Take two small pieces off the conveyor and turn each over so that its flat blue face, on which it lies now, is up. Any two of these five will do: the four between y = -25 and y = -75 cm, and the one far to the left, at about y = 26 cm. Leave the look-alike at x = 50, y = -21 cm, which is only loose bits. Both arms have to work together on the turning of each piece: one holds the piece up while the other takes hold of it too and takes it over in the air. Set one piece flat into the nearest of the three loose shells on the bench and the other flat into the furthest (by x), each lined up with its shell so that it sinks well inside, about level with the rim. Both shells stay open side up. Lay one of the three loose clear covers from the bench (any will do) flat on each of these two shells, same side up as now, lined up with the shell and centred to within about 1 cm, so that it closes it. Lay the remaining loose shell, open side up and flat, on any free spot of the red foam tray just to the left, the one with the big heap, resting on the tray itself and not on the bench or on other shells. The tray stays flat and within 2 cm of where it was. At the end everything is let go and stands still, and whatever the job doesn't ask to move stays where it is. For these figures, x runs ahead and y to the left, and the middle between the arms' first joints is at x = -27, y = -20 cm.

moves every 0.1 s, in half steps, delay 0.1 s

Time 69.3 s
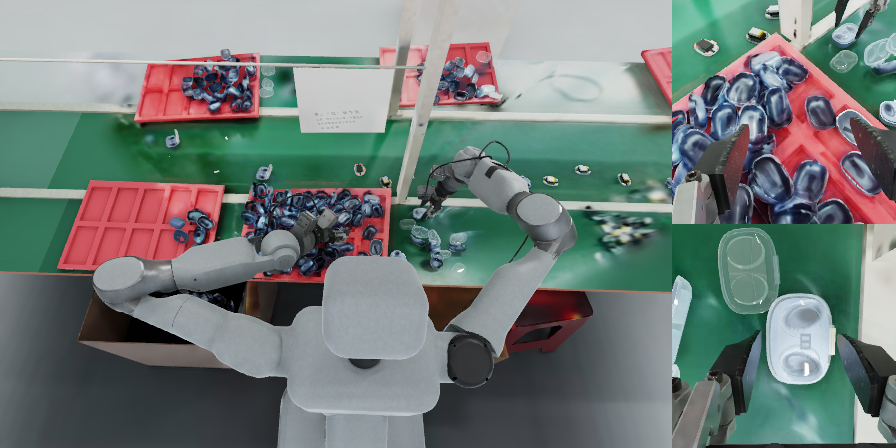C562 R578806426474597501503500600053e620689350 L505764392551564558575500434064e381704319

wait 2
R502468496
R503434492498500500500
R513428463492502501523
R521442432486502501522
R524464422484502501515
R519474430486502501500
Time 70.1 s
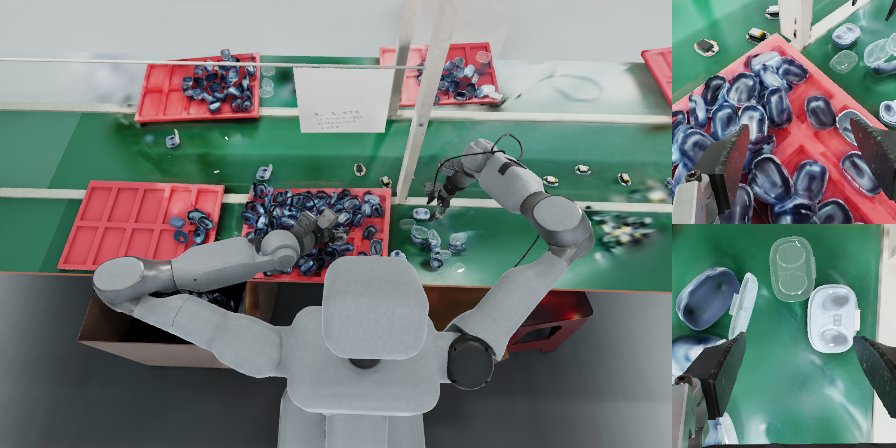C562 R581792417473596494504507600073e625682344 L505764392551564558575500434064e381704319

R519480430486502503500
R521484432488504503500
R525490432490508501500
R525492430492508499500
R529500432496512498500
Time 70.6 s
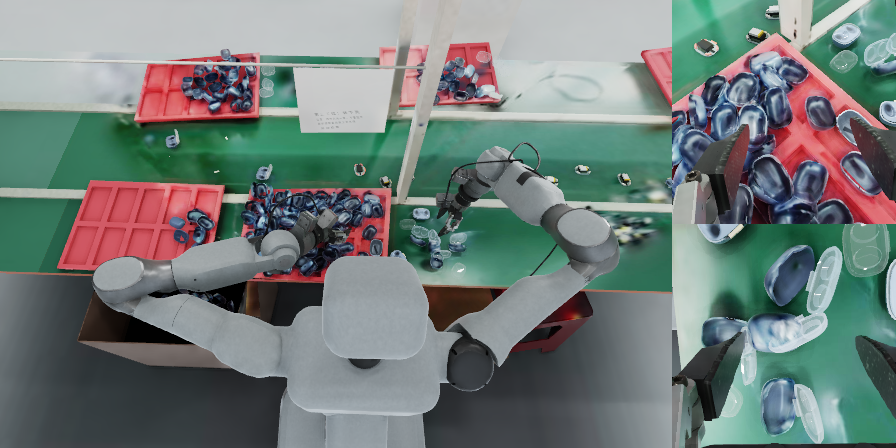C562 R587788400471595486509517598075e633680332 L505764392551564558575500434064e381704319

R531508433500518498500
R531512433502518498500
R529518435504520498500
R531526441508526497500e545526404
R520522454506520498500e530520425
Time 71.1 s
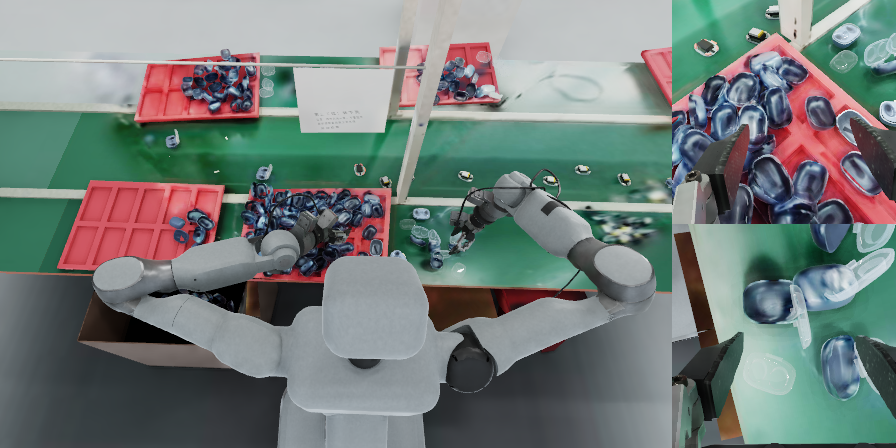C562 R596790385472596494528514595075e645683312 L505764392551564558575500434064e381704319

R519522458506516498500
R522524468510518495500
R517526467508518497500
R504512480506510500500
R503510486504510500500e505512465
